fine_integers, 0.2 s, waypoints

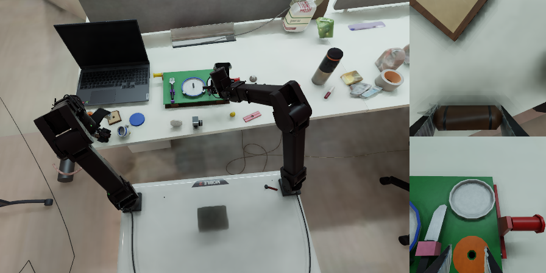R 478 -98 83, 77 -4 -64, -6 -100 0, 33. L 297 460 13, 1 -4 -100, -49 -87 3, 64. Camera -198 31 886, 46 -3 -89, -10 -100 -2
47812,-9829,8306,28222,-817,13297,3263,29670,45988,1305,30039,-7917,287,6373

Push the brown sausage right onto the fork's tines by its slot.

47309,-10515,8499,28280,-691,13517,3236,29618,45537,3517,30091,-7749,452,2342
